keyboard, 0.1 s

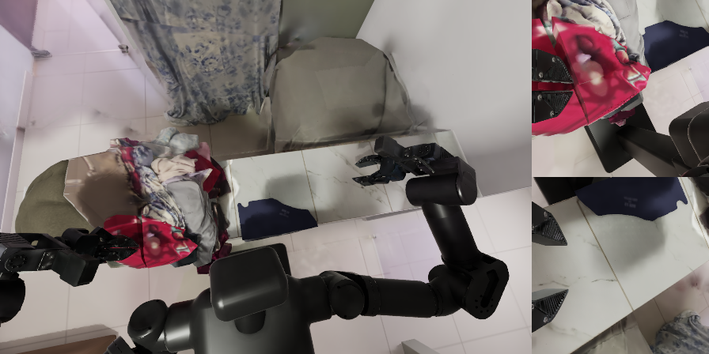R 368 749 246, -38 92 12, 31 0 95, 50. L -332 673 -5, 39 92 2, -28 15 -95, 9. Camera 973, 5 96 29, 100 -6 0

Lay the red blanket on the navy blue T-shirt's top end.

L> d1 r21 w3 i3 l1 x9
